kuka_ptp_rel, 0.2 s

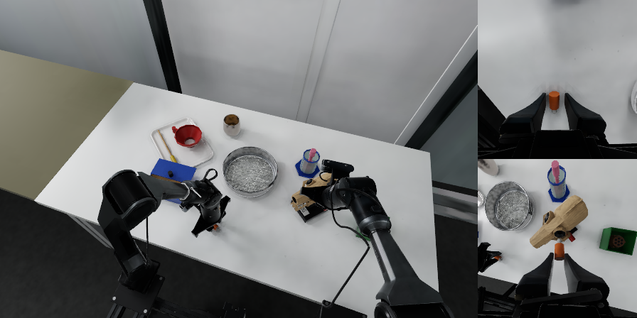R joints 23 86 -68 3 56 16, 318 -155 196, 31 14 -94, 11 -99 -11, 17. L joints -31 99 -42 -2 37 -99, 214 159 16, -1 -1 -100, 94 -35 -1, 33. Camera -109 -50 928, 55 19 -82, 33 -95 -1

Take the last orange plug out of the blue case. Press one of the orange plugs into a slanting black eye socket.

R: PTP_REL {A1 0.01, A2 -0.01, A3 0.02, A4 0.12, A5 -0.06, A6 0.02}
R: GRIP(2.1)
L: PTP_REL {A1 -0.03, A2 -1.62, A3 -1.12, A4 0.33, A5 3.03, A6 -0.02}
L: GRIP(34.4)
